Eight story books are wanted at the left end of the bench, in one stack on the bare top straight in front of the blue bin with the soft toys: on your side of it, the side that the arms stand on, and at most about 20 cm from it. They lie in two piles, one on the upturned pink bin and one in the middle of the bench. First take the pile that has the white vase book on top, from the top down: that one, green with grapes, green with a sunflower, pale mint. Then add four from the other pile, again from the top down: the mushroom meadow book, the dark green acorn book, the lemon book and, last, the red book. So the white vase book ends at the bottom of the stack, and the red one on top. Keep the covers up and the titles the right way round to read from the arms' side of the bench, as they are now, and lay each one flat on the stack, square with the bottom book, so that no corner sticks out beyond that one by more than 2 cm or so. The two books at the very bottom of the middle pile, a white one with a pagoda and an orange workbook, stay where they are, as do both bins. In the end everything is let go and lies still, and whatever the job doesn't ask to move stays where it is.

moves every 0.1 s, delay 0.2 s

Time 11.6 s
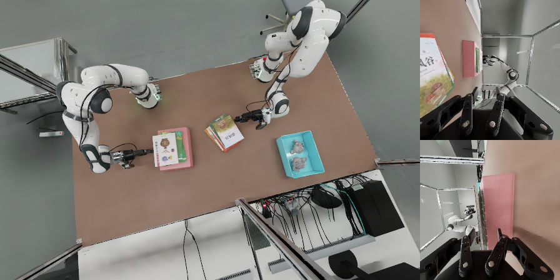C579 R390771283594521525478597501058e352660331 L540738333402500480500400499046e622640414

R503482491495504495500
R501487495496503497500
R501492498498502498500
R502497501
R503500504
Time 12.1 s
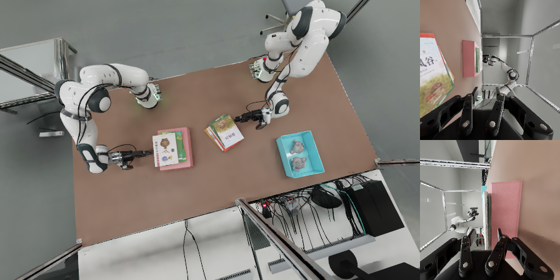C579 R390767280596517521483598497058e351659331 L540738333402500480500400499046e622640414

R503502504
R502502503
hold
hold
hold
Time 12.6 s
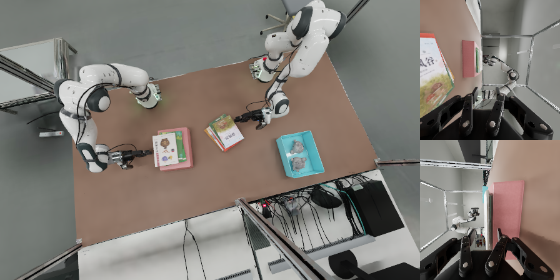C579 R391766280597516520484599497058e351659332 L540738333402500479500400499046e622640414

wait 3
R499502499
R503502500
R506502501
R514501503500501501500
R522501504
R529500506500502501500
R532499508499502501500
R527496508
R521493507499502501500
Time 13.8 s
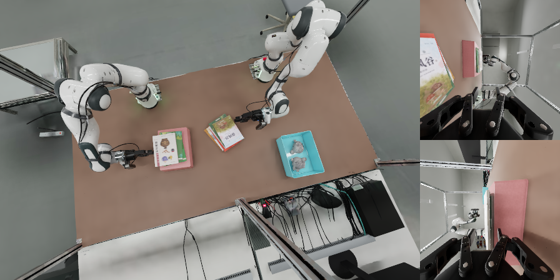C579 R397766281597516518484599498058e353657333 L540738333402500479500400499046e622640414

R510490504499501501491
R501488501499501501491
R495489499500501501474
R492490498500501501482
R491493499501501501468
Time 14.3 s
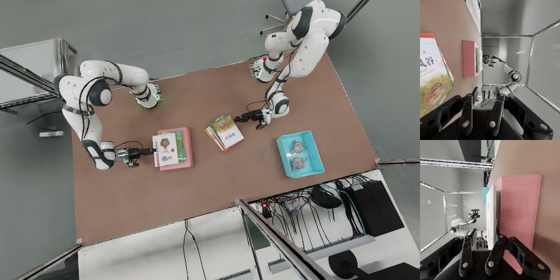C579 R403763283597516517484599497049e355653335 L540738333402500479500400499046e622640414

R491494500501501501482
R492494500502500500472
R493492501502500500486
R495481501502500498483
R496469501503499496494
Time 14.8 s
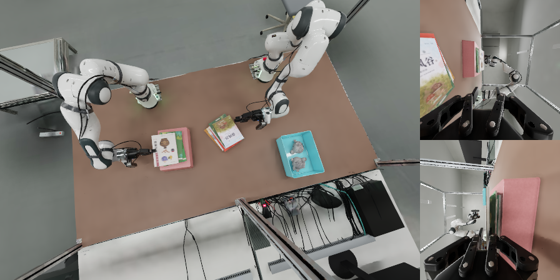C579 R401762282597517516483598496011e355651337 L540738333402500479500400499046e622640414

R501457508503499493494
R506448515504499491494
R517449532504498491494
R527452546505498491494
R541459558505498491494
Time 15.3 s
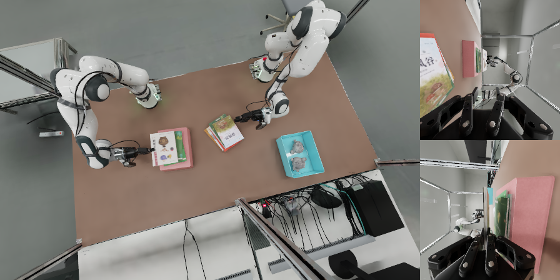C579 R402752284598512517488599496006e356648341 L540738333402500479500400499046e622640414

R551465565504498492494
R562472561502498493494
R570478553501499495494
R579486540
R584491530
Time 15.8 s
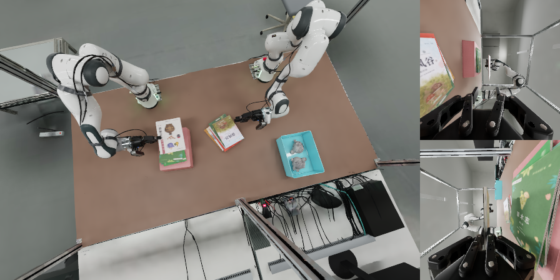C579 R418741304598501520499600501006e360639352 L540738333402500479500400499046e622640414

R587493524
R588493521
R588493519
R587493518
R583492516
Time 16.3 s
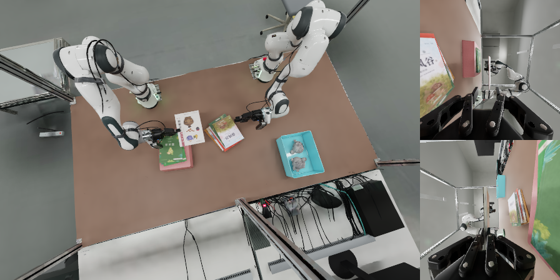C579 R451740315598500519499600502006e371635359 L540738333402500479500400499046e622640414

R579491514
R571490509
R565490504498499498494
R555490500498499497494
R548492497499499497494
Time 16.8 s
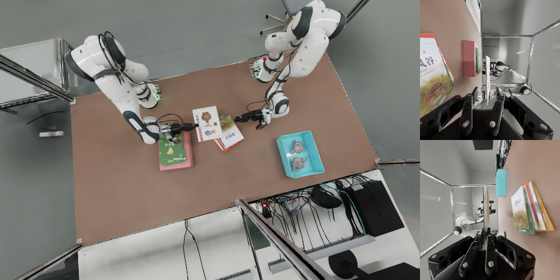C579 R480740324598502519497600501006e381634362 L540738333402500479500400499046e622640414

R538493494500499496494
R531495493500499496494
R523495491500500496494
R518495490500500496494
R515494490500500496494
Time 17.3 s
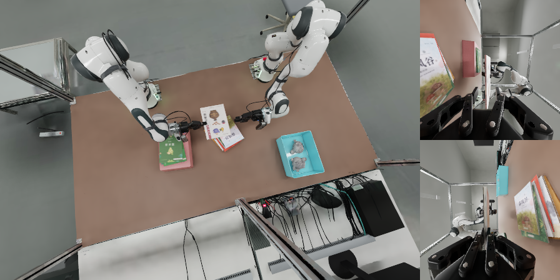C579 R492739327598503520497600500006e385635362 L540738333402500479500400499046e622640414

R514493491499499496494
R514493491499499496494
R513492491499499497494
R512494493500499497494
R509496496
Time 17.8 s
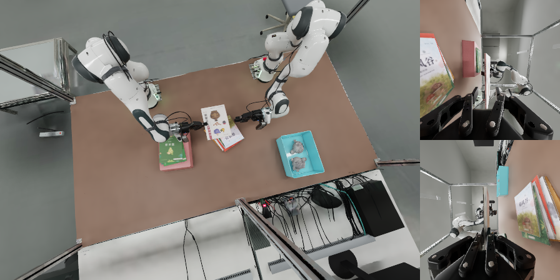C579 R493739325598502520498600500006e385636361 L540738333402500479500400499046e622640414

R505498499
hold
R499498501
R498497501
R497497501
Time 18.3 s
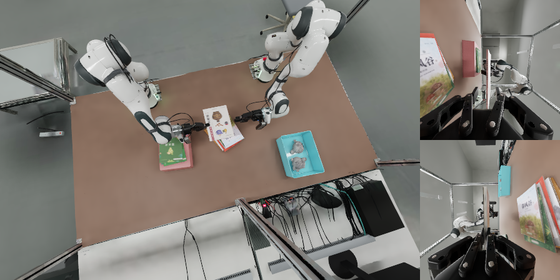C579 R497739324598501520499600500006e386637359 L540738333402500479500400499046e622640414

R497498501
R497498500
R497499500
R497499500
R497499500
R497499500
R497499500 L497500500
R497499501 L493500499
R498499501 L483500497500500500495
R498499502 L474500495500499500495
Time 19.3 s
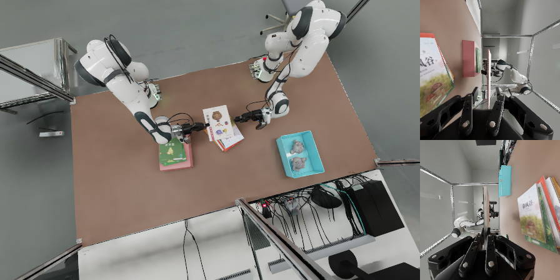C579 R497738324598500520500600500006e386637358 L540738333402500480500400499046e622640414

R499498501 L467501491500498499491
R499498501 L463503489499498499495
R499498501 L467504488499498499491
L474505487499498499495
L484506487499498499484
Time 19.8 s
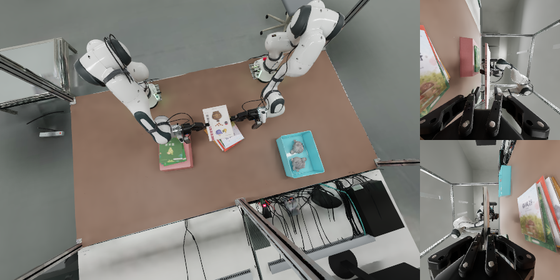C579 R496738324598500520500600500006e386637359 L532737334402499479501400498037e620640414

L490507487499498499488
L494507488499498499474
L495507488499498499484
L495507489499499500480
R501502499 L495506489498499500491
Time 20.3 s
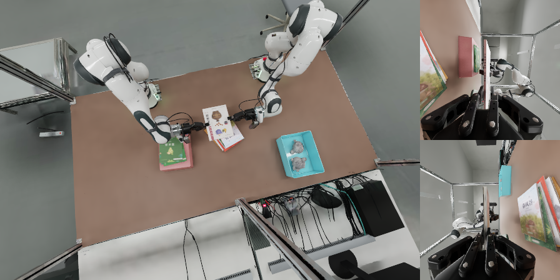C579 R496738324598500520500600500006e386637359 L528737334402500479500400498015e618640414

R501503500500500501514 L496505490499499500494
R502502501500500501513 L498504492499499500495
R497502502500499501525 L503503496500499500495
R492502501500499500516 L508501499
R479503495499500503514 L523500503
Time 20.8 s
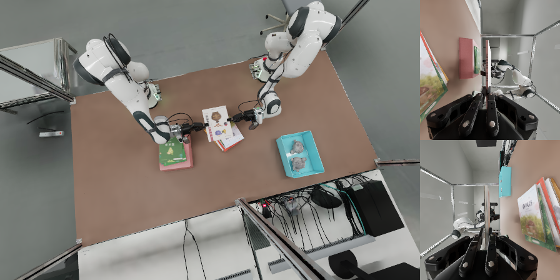C579 R495738324598500520500600500017e385636359 L527739332402501478500400499006e618641412

R467503491499500506500 L537499507
R462504485498500515500 L555503514499501498495
R462505483497499522500 L568505523500502497495
R467506480495500530500 L580507529500502496495
R472506480494500534500 L586507533501501495495
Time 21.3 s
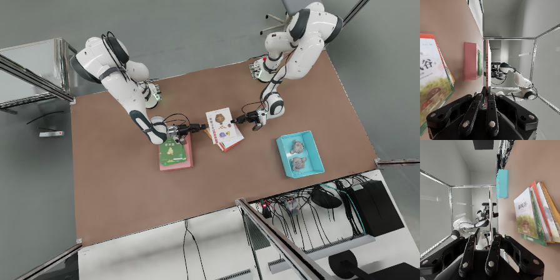C579 R489739320598506518494600501033e383635362 L536742330403503476497400498006e620641412

R475506479493500537500 L588507536501501494495
R478507479493500537500 L588507537501501493495
R481507476493500537500 L586506538501502493495
R483508473493500537500 L584506537501502494495
R484510470493500536500 L583507537501502494495
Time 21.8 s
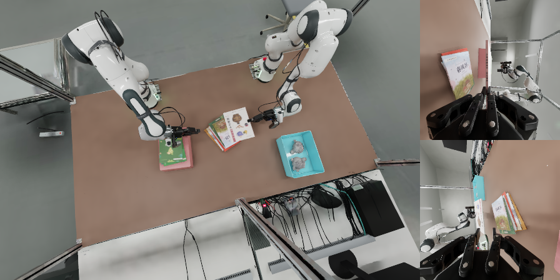C579 R478741312587547516453588497033e379629378 L569752336404513475487401496006e630640414

R485510468493500536500 L582508536502501494495
R485510467493501535500 L581509536502501494495
R486510466493501535500 L580510534502502495495
R487510465493501534500 L580510532502502495495
R488512463493500534500 L581512529502502495495
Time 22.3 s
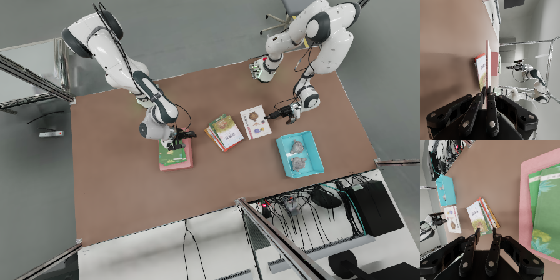C579 R470744304554583511417555493033e379628383 L602760345407525474476403493006e639640417

R490514462494500534500 L579516527502502496495
R490516463496500534500 L577518527502503496495
R489518465497500530500 L570519526502503498495
R487521467498499527500 L563520524502504499495
R484526473498499521500 L554519523502504501495
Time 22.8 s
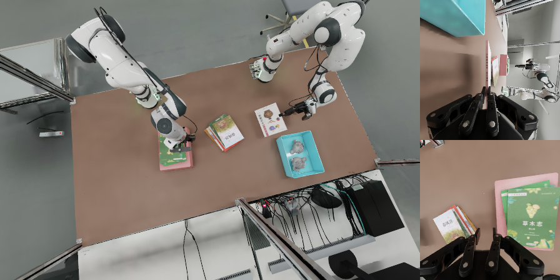C579 R462745296512599502401512493033e382629378 L634767352411535472466406491006e649643417

R480530478498499516500 L548519522501504502495
R477534486499498511500 L543518522501504503495
R474535492499498507500 L540517522501504503495
R474534496499498505500 L534514521501504503495
R475533497498497503500 L530510520501504503495
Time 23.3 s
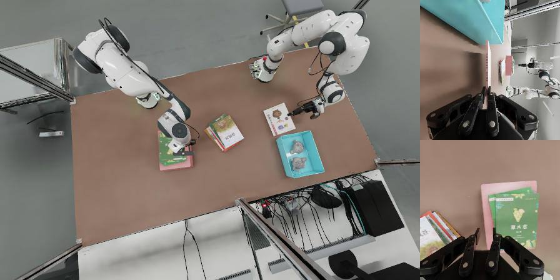C579 R455752291491600501401491494033e386632369 L654776357412538472463408490006e659651412

R480528496498497502500 L521504518501504503495
R485522495498497502500 L515500517501504503495
R490515493497496502500 L508496515501504503495
R493510491497496502500 L503493515501504503495
R495508490497496502500 L502492515502504503495
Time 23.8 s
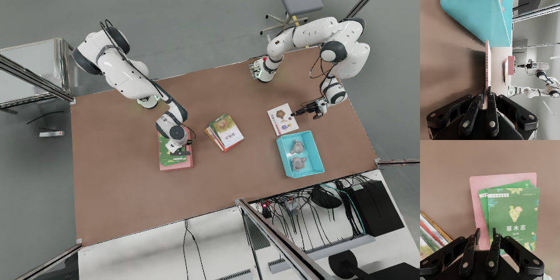C579 R448761293489599502401489495033e386633368 L664782359412538472463407491006e665658410

R495507490497497502500 L501492515502504503495
R496507490497497501500 L501492515502504503495
R496507490497497501500 L501492515502503503495
R497506492498497501500 L501493512501502502495
R498506495 L501495508
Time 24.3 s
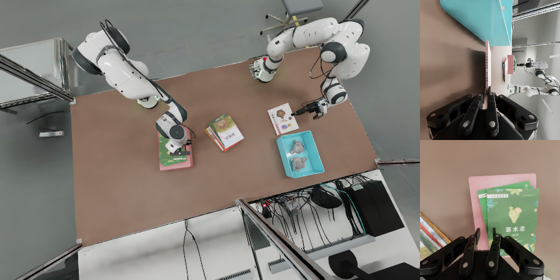C579 R448761293489599501401489494033e386633368 L664782360411537474464407491006e666659410

R500504497 L500496504
R501503498 L499497501
R502502499 L498498499
L499499499
R501499499 L499499499
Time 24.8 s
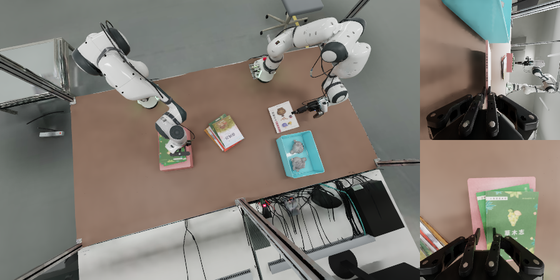C579 R447763291488599499401488492033e386633368 L665781363410536476466407491006e666659410

R501499499 L499499499
R501498499 L499499499
R501498499 L499499499
R501498499
hold
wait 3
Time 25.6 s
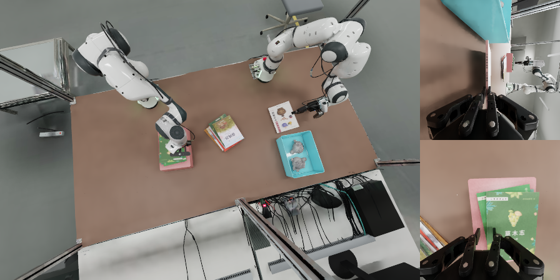C579 R447763291488599499401488492033e386633367 L665781362410536476465407491006e666659410

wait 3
R499501501 L499501501
R499503501 L500502502
R497506501 L500504504
R496509502 L501506506
R495511502 L501508507
R494512502 L502510508
R495512502 L502511507
R496511501 L503512506
R497510501 L502512505501499498515
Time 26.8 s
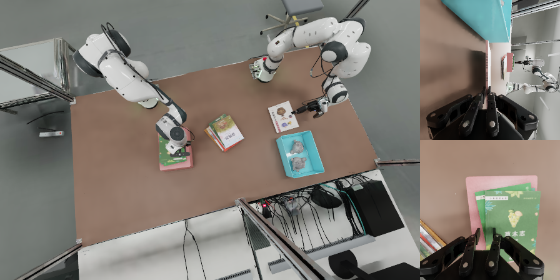C579 R446765291487599500401487492033e387634366 L664781363410536476465407491006e666658410

R498508501 L501512505501500496515
R498506501 L499512504502500494532
R498504502 L497511503502500493522
R498503502 L497513503503500490524
R498503502 L497515503503500487513
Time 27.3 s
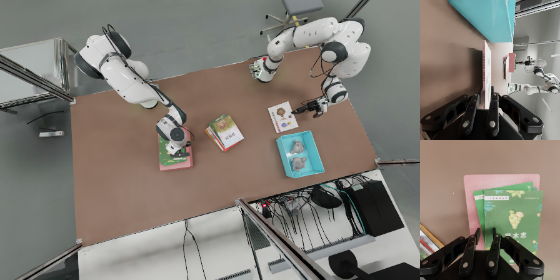C579 R445767291487599501401487492033e387634365 L665783363411539476462408489027e666658410

R495502502 L501516505504500485507
R493501501 L504516506504500485500
R490499500 L512511509504499489500
R488498500 L518507511503499493500
R485498500 L524501512502499496500
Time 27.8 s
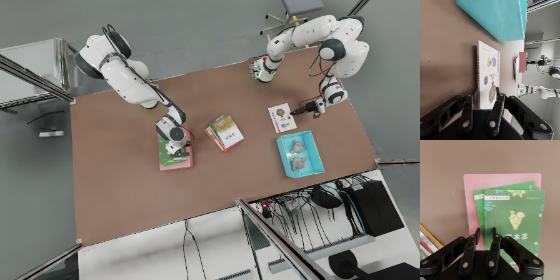C579 R445768291488599500401488491033e387634365 L665789363418553478449415487046e661655410

R482498501 L526498512502499497500
R481498501 L523486509
R480498502 L519474505
R479498502 L510463502
R479498502 L503456500501499502500
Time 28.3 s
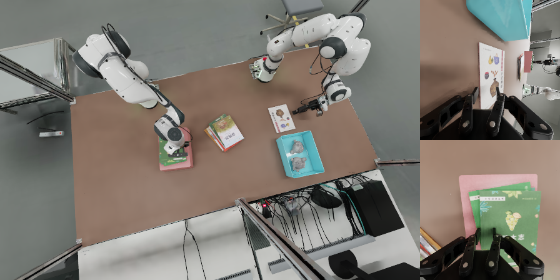C579 R442768291488599499401488492033e386634366 L672788367421558479444418486046e661653412

R478498502 L485458496500499504500
R478498502 L468462495500499505500
R478498503 L447471492500500507500
R479498503 L430476489500500508500
R480498503 L421478484499500510500
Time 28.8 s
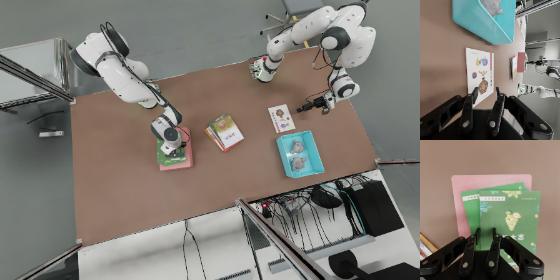C579 R437768290488599499401488492033e385633367 L669773364419555479447416487046e657646418

R480498503 L418479480498498510500
R484495503 L420480479498497510500
R487493504 L422480479498496510500
R489485504501501498500 L424480479498496509500
R490478503501501496500 L425481479498496509500
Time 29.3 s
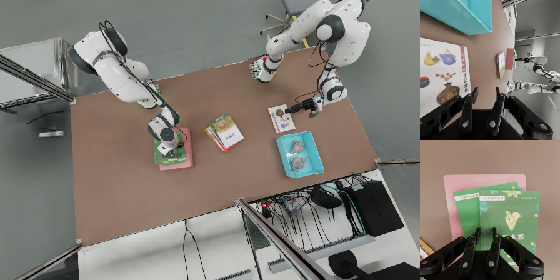C579 R433768290487599499401487492034e383632368 L640765359412543482458410491046e648640421

R482475503502501487505 L425481479499496509500
R473475504503502479505 L425481478499497508500
R462478504503502471510 L426481478499497508500
R454480503502502466505 L426481477499497508500
R452482504501502464509 L426481477499497509500
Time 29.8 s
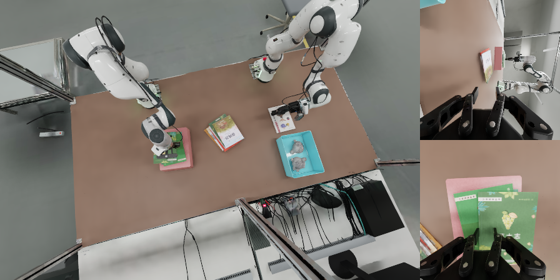C579 R428764289500600501400500491038e379630373 L609756352406530482471405494046e640637422

R454483503501502463505 L427482477499496509500
R458483502501502462509 L427482477499496509500
R462482502502501461505 L427482476499497509500
R467482500502501460508 L427482476499497509500
R469484496502501460500 L427483474499497509500
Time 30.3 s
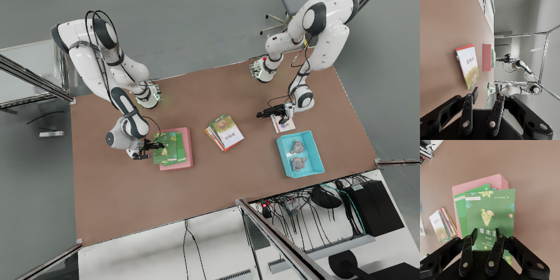C579 R408760289544590505410544493050e371628379 L579748345403517482483401497046e633636421

R474493491502501459506 L432485473499497508500
R478502485502501459500 L436488471499497508500
R483515481502501459500 L447492471499497507500
R486525478502501460500 L455496471500497507500
R490529478501501464500 L469501473500497505500
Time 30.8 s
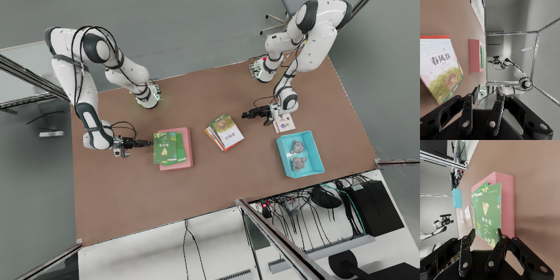C579 R394757293580559507441581496058e363631368 L551739341402506483494400500046e625636420

R493528477501501468500 L479505475500496504500
R497519478500501476500 L490507478501496503500
R501509478499502481500 L495508480501496502500
R504497478497502487500 L498508481500496501500
R505488479496503491500 L498507482500496501500
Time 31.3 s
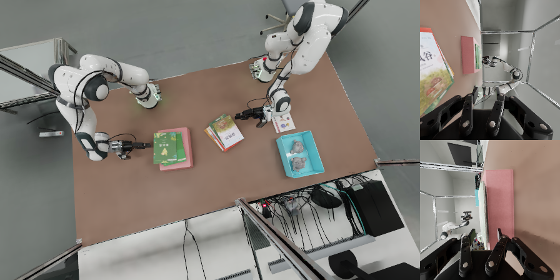C579 R388770293596526510474596501058e355648341 L541736338401501483499400500046e623638417

R505484481496503494500 L498507483500496501500
R505483482496503494500 L499507483501496501500
R505484484497503494500 L498507486500497501500
R505485485497504494500 L498506490
R503488488498503496500 L498504495
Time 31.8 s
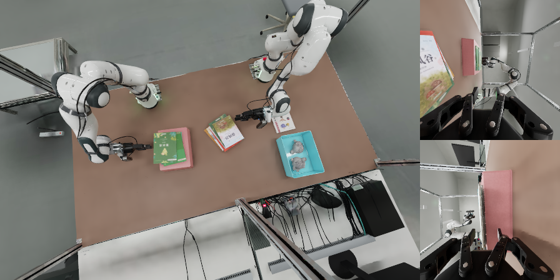C579 R388771291597521511479598501058e353653336 L541737335402501481499400500046e623639416

R501493493498502497500 L499502498
R500496497
R501498499 L501498502
L501497502
L501498502
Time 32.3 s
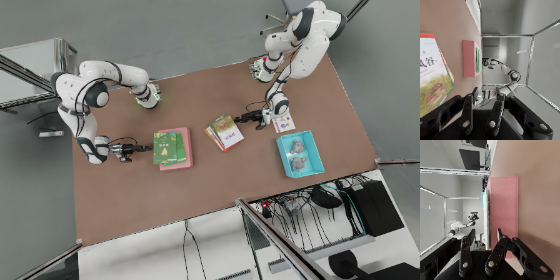C579 R389768287598517508483599499058e352654336 L540739333402500480500400500046e623640413

L501498502
L501498502
L501498502
L501498502
L501498502
R503501501 L501498502
R507501501 L501498502
R516500501 L501498502
R524500502 L501499502
R530501503 L501500503
R533501504 L501501503
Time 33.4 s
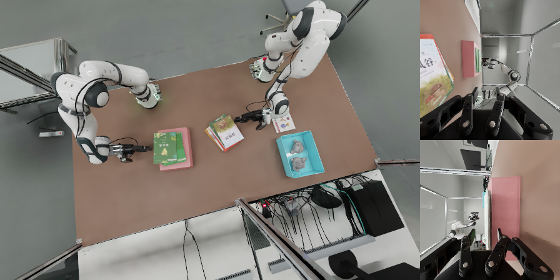C579 R391767287598516508484599498058e352653336 L540738333402500480500400501046e623640413

R527497504501501503500 L501501502
R519493504501501503500
R507490504501501503486
R499489503501502503486
R494490502501502504469
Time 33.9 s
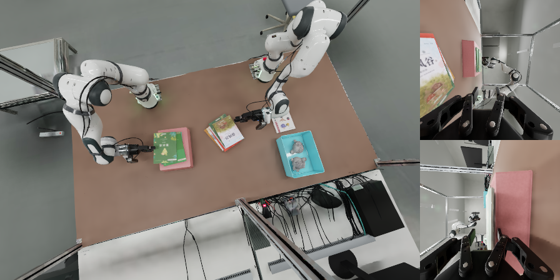C579 R401766287599514509486599498058e356652336 L540738334402500480500400500046e623640414

R491491502502502503482
R491494502503502503468
R492496503503501503482
R494492504504501502475
R495487505504501501488
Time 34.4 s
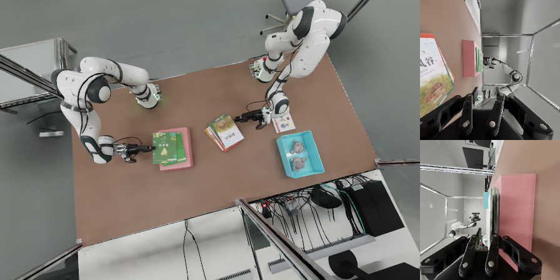C579 R400763286599515507485599496020e356650339 L540738334402500480500400500046e623640414

R498472506504500498488
R500457508504500495494
R509447519504498493494
R518444529504496492494
R534449546504493493494
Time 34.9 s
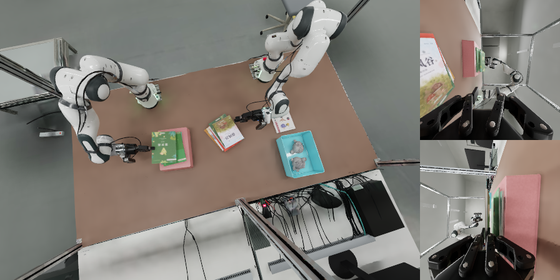C579 R400757286599512507488599496006e356648341 L540738334402500480500400500046e623640414

R548456559505491493494
R563466563505490495494
R573473561504490496494
R583481549503494498494
R588488538502497500494
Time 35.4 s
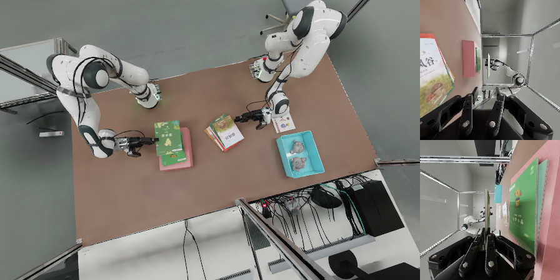C579 R414742301599501516499600498006e360640350 L540738333402500480500400500046e623640414

R590494531
R591496528
R590497525
R589497524
R585497523
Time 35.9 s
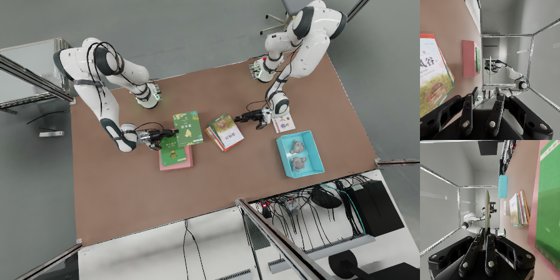C579 R449739313598498520502600500006e371636357 L540738333402500480500400500046e623640414

R581497521
R571497517
R565496512
R554497506
R546498503
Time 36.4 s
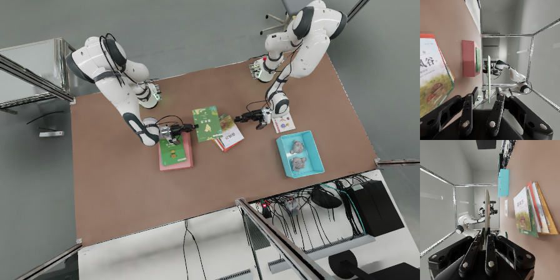C579 R480739322598499520501600500006e381635360 L540738333402500480500400500046e623640414

R534500500
R526502498
R517502496
R512502495
R509501495
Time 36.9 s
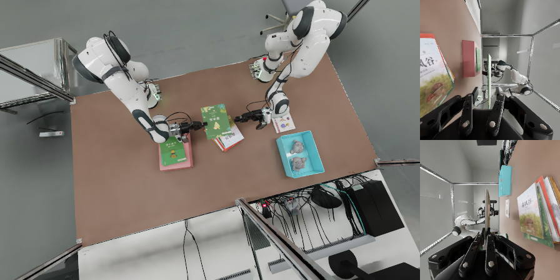C579 R493738325598500520500600499006e386636361 L540738333402500480500400500046e623640414

R509501496
R508500496
R508500497
R506500499
R503501500
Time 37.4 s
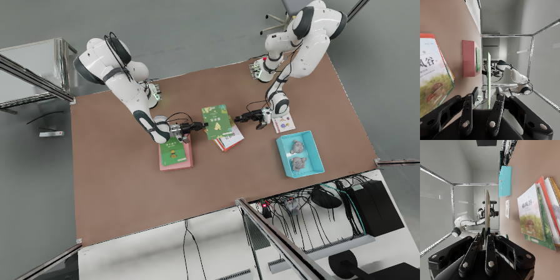C579 R495738324598500520500600499006e386636360 L540738333402500480500400500046e623640414

R501500500
hold
hold
hold
hold
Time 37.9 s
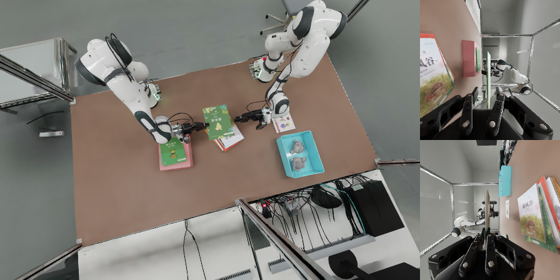C579 R496738324598500520500600500006e387637359 L540738333402500480500400500046e623640414

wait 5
L496500499
L492500499
L481500498500500500495
L471500497500499500495
L462501496501499500491
L459504495
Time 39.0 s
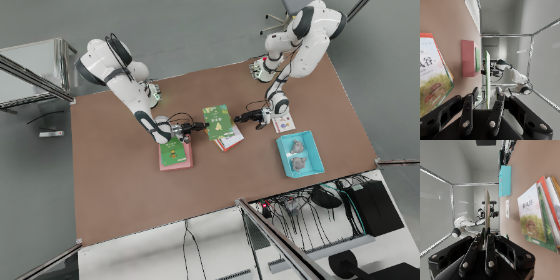C579 R496738324598500520500600500006e387637359 L539738333402499480500400500043e622640414

L465506495500499499492
L473508494500499499495
L484510494500499499484
L491511493500499499487
L495511494500499499474
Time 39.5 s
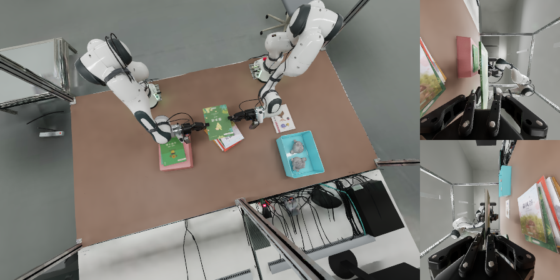C579 R496738324598500520500600500006e387637359 L527736333402499480501400500032e619640414

L496509494500499500483
R499502501 L496509495500499500481
R498504501 L496506495500499500494
R499504502500500500514 L497505496500499500495
R499503502500500500514 L499505497500499500495
